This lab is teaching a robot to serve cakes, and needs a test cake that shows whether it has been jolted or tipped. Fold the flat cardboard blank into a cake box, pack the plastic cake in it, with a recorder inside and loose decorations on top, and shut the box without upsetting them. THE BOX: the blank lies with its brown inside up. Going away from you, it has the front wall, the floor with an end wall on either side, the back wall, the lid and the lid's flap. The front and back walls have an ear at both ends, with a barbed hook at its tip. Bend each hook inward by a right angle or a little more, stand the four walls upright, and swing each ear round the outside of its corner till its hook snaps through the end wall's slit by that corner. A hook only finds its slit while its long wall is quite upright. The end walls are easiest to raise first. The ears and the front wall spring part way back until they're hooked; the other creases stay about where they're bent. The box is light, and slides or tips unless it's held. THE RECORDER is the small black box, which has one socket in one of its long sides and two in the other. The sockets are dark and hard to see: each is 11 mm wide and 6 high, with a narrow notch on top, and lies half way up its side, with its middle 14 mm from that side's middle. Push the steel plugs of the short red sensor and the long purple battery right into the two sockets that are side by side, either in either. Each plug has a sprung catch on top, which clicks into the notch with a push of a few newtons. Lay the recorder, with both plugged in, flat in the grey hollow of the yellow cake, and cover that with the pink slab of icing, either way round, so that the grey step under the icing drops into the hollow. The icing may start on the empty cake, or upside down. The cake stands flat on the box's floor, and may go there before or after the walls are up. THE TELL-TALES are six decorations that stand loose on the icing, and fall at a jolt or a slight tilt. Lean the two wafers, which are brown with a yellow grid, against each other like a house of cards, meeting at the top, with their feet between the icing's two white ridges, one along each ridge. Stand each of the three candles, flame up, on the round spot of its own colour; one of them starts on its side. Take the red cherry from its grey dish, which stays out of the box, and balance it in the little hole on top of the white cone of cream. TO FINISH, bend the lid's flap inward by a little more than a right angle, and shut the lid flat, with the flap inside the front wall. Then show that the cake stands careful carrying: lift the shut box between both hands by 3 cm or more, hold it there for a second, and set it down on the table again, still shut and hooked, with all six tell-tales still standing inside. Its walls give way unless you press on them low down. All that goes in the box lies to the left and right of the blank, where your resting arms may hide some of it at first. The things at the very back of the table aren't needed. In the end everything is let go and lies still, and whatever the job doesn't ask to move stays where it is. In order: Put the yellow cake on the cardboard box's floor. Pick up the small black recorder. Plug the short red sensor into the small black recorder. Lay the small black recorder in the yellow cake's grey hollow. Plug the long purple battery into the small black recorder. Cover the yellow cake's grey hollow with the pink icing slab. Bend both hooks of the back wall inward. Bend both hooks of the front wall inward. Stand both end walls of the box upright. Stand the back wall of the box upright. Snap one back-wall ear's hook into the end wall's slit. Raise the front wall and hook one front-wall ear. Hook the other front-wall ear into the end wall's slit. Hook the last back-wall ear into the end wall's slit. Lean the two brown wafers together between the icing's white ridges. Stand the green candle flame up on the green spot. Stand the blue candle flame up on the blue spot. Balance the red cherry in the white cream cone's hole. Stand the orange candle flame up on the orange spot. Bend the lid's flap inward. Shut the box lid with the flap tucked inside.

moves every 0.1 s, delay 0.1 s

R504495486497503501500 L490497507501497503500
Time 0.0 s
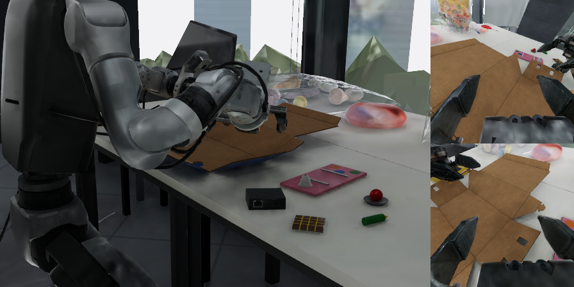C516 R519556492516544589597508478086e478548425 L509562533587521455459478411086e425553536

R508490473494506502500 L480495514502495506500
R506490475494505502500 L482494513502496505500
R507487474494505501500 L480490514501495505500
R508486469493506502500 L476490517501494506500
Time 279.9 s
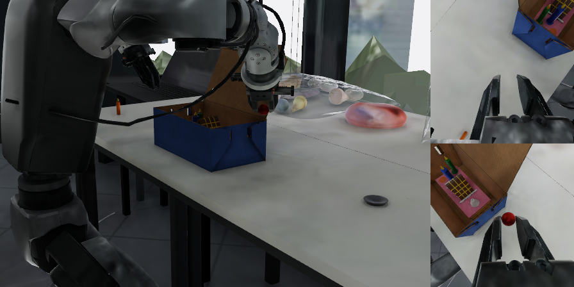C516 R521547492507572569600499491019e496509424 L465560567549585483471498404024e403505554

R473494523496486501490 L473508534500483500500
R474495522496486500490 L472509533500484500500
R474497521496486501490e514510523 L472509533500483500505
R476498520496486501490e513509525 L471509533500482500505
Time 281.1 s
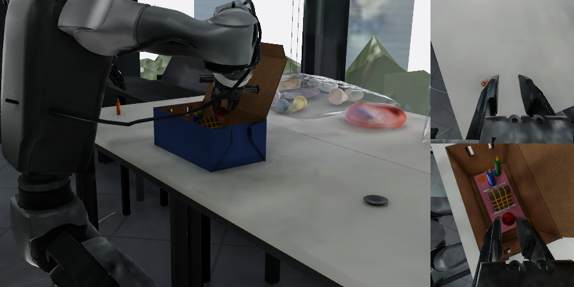C516 R503554508482579559597504525019e505518439 L442566595553584512526498404028e400504551

R500503504 L478509515499485502500
R498498504 L480509511499486503500
R498498504 L483508509499488503500
R498498503 L485507507499490503500
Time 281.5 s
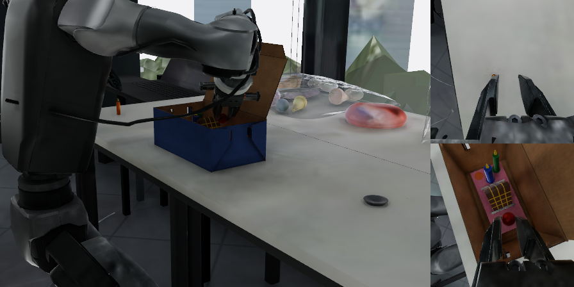C516 R504556508483579559597503525019e505519439 L438568600551584519540497408028e400505552

R498498503 L484508507499489502500
R498498503 L484508506499486502500
R498498503 L483508506499485502500
R498498503 L485507504498487503500
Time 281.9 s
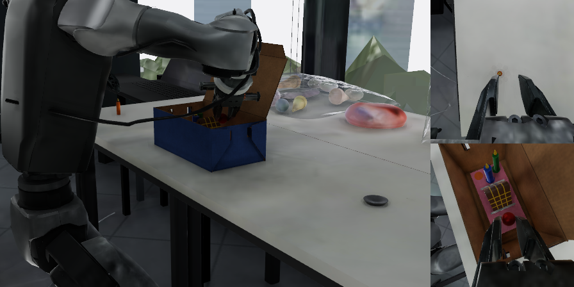C516 R504556508483579559597503525019e505519439 L436569602548584525550497414028e400505552

R498498503 L487505504499491503500
R498498503 L488504502499495503500
R498498503 L490503501500497502500
R499498503 L490503501499498503500
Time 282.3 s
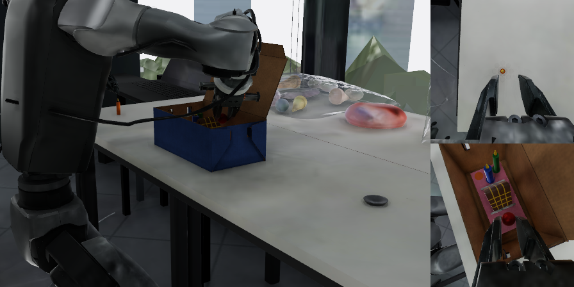C516 R504556508483579559597503525019e505519439 L435570602546584528557496418028e399505552

R499498503 L490503502500498503500
R500498502 L490503502500498503500
R500498502 L490504501500498503500
R500498501 L490504501500498503500
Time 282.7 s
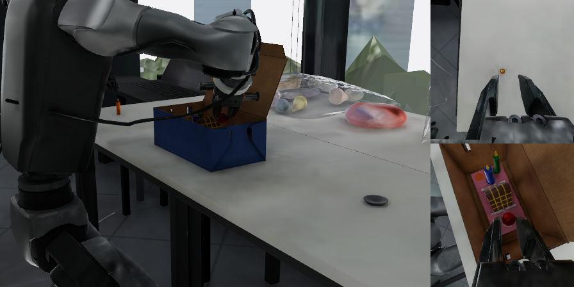C516 R504556509483579559597502525019e505519439 L435570602546584528557496418028e399505552

R500498501 L490504502500498503500
R500498501 L490503502500498503500
R500498501 L490503502500498503500
R500498501 L490503502500498503500
L490503502500498503500
L490503502500498503500
L491503501500499503500
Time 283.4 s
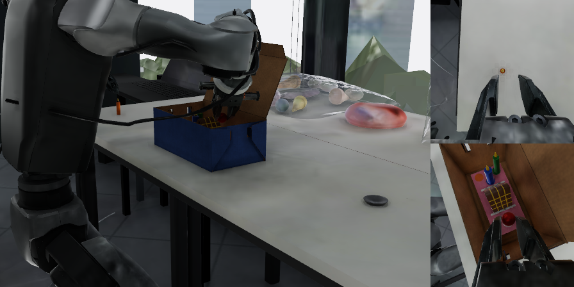C516 R504556509483578559597502525019e505519439 L434570602546584528557496418028e399505552

L493502501
L496501501
L496501501
L497501500
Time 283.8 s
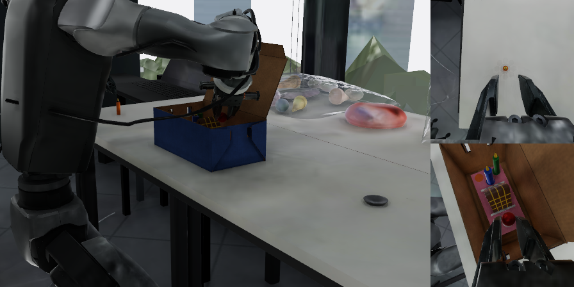C516 R504555509483578560597502525019e505519439 L433570602544585529558497419028e399505552

hold
L498501500
hold
L498501500
R502508500 L500506502500507501500
R504516500 L501511504500514501500
R504515499 L500508505501511501500
R503512499 L500508506502510501500
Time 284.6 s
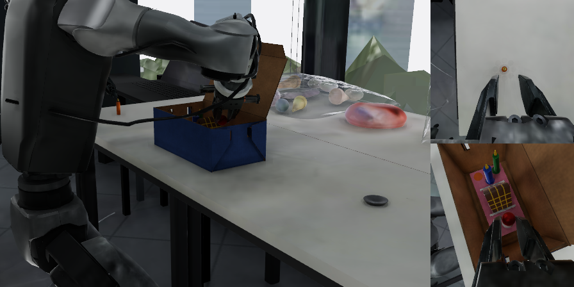C516 R504558509483578560597502526019e504520439 L433573603547585524551496414028e400508553

R500509499 L502510505501511501500
R500509499 L502509505501510501500
R500507499 L499507505502505502500
R500504499 L500507503
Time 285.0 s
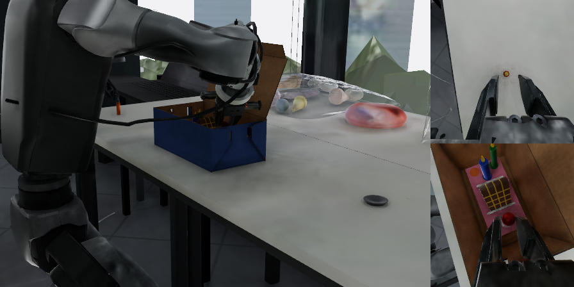C516 R505560509483578560597501526019e504522439 L434576604549585519541497409028e403514554

R500504499 L504508501
R499504499 L504508502500501500500
R499503499 L504508502
R499503499 L503507502
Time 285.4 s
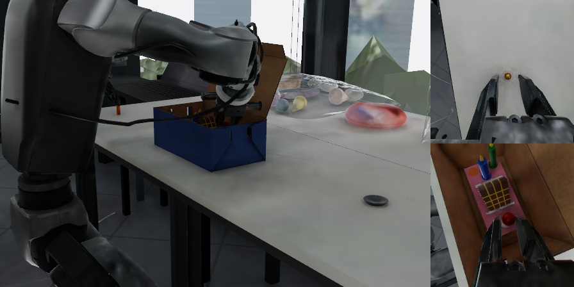C516 R505560509483578560597501525019e504522439 L436579605549585519540497408028e404516555

R499503499 L502504502
R499503499 L501503501
R499503499
R499503499
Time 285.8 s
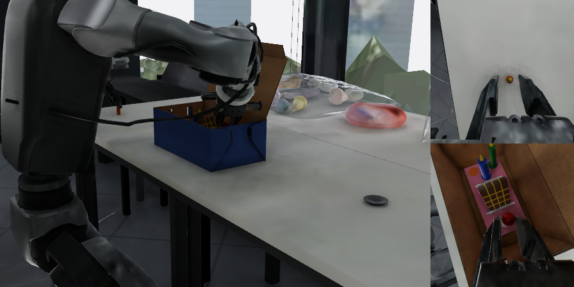C516 R505560509483578560597501525019e504522439 L436580606549585519540498408028e406518555

R499503499
R499503499 L501501498
R500502499
hold
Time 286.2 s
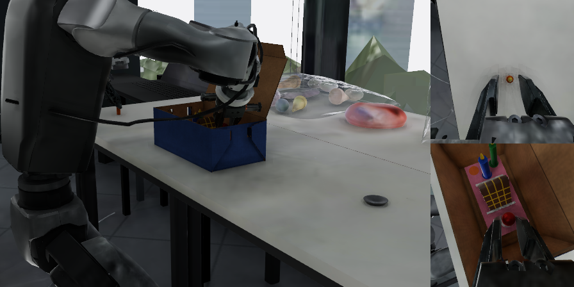C516 R505561509483578560597502525019e504522439 L436580606549585519539497408028e406518555

hold
hold
L499500500500501500471
L500500501500501500471
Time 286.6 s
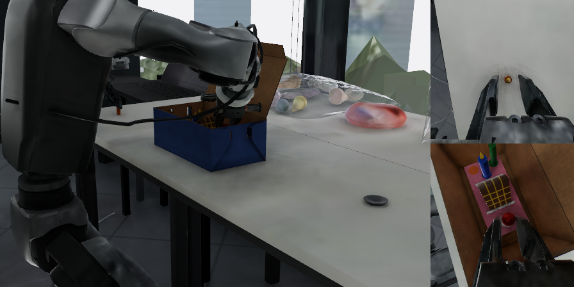C516 R505561509483578560597502525019e504522439 L436580605549585518539497408022e406518555

L499500501500500500485
L500500500500500500491
L501500499500500500491
L501500499500500500491
